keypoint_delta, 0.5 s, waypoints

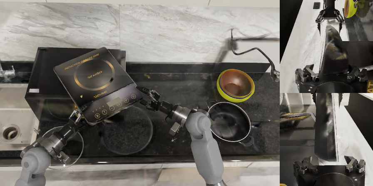R 36 972 608, -87 1 50, -1 -100 0, 86. L -146 969 527, 63 -1 77, 1 100 0, 87. Camera 1250, 4 85 53, 100 -5 0

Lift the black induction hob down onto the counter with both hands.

R479501513500504499501495500 L490501529509505492510496493
